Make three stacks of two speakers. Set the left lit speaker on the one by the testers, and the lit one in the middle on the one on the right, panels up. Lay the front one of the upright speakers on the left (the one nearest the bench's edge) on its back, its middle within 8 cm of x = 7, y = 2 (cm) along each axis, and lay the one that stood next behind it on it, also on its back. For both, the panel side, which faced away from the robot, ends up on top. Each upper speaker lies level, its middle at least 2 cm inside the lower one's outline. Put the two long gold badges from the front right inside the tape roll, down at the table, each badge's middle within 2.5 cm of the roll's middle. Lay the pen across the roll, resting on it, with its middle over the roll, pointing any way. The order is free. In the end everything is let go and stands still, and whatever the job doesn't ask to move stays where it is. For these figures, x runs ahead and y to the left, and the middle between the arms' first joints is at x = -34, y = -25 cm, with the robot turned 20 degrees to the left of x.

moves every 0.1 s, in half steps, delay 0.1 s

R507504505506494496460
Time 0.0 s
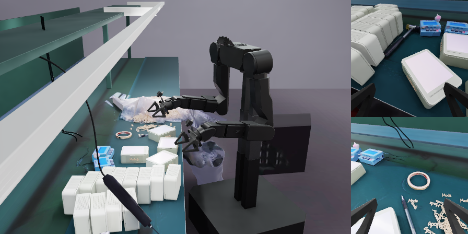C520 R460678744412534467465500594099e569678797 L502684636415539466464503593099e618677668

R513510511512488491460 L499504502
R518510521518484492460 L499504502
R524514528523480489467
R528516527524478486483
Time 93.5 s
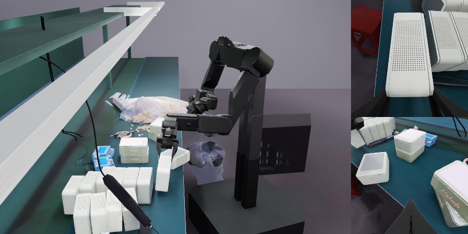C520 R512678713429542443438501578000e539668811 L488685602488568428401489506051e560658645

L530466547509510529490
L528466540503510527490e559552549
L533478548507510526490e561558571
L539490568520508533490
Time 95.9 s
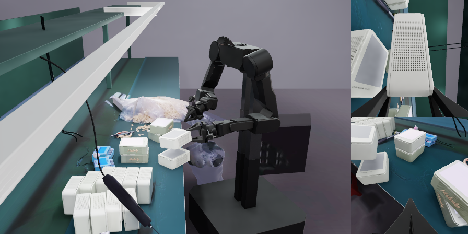C520 R512678713429542443438501578000e539668811 L513677658403509479489401507051e633675692

L516546542512508513490e530492471
L513550528503510503490
L512550515506502500490
L509532512
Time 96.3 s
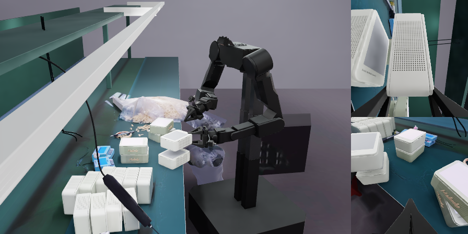C520 R512678713429542443438501578000e539668811 L515684664401500484499400502051e637674688

L507526511e508498477
L507518509e508498471
L507520511
L504516508
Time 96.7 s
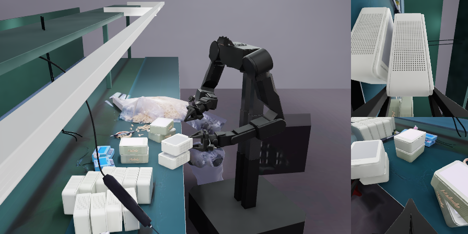C520 R512678713429542443438501578000e539668811 L516690664401501484498400501051e638673684

L501506509
L500504506
L498502506e499500485
L498508506e496502482
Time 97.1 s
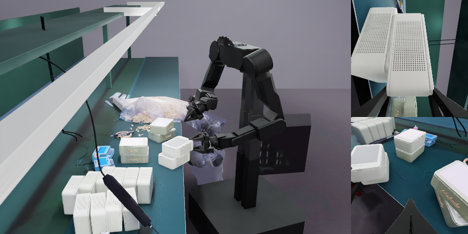C520 R512678713429542443438501578000e539668811 L516693665401502484498400500051e638673684

L498506506
L498502506
L498500506
L498498506
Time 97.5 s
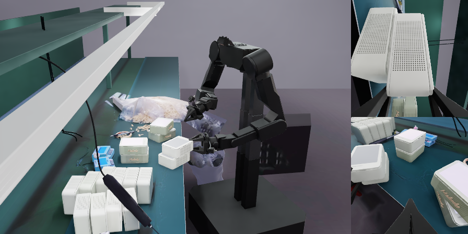C520 R512678713429542443438501578000e539668811 L516693665401501484499400501051e638673681

L498498506
L498498506
L498500506
L498498506
L499498504
hold
L499500502500500500522
L499500502500500500522
L499500502500500500520
hold
